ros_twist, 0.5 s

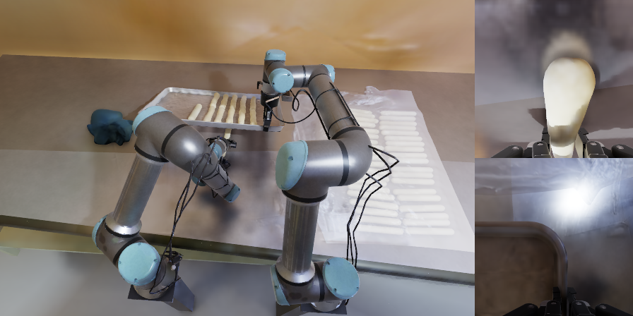R 589 -81 213, -29 1 -96, -95 4 30, 9. L 666 102 18, 76 -12 -64, 15 99 0, 30. Camera -181 15 1080, 57 2 -82, 6 -100 2

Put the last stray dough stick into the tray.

right_twist: {linear: {x: 0.000, y: 0.000, z: 0.000}, angular: {x: 0.00, y: 0.00, z: 0.00}}
right_gripper: {position: 0.000}
left_twist: {linear: {x: -0.001, y: 0.001, z: 0.001}, angular: {x: 0.00, y: 0.00, z: 0.00}}
left_gripper: {position: 0.031}
